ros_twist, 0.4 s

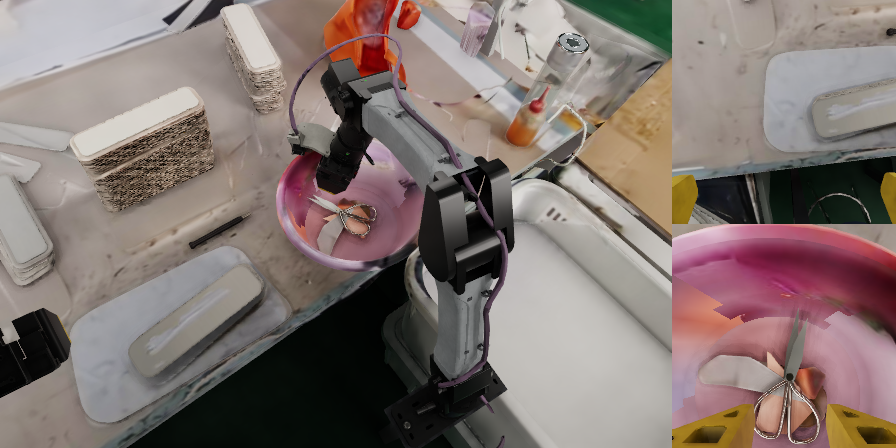R 435 -230 143, 21 19 -96, 70 -71 1, 35. L 274 278 312, 47 0 -88, 3 -100 1, 94. Camera 9 22 811, 42 -27 -86, -48 -88 4

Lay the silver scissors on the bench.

right_twist: {linear: {x: -0.010, y: -0.015, z: -0.099}, angular: {x: 0.05, y: -0.01, z: -0.18}}
right_gripper: {position: 0.036}
left_twist: {linear: {x: 0.000, y: 0.000, z: 0.000}, angular: {x: 0.00, y: 0.00, z: 0.00}}
left_gripper: {position: 0.094}
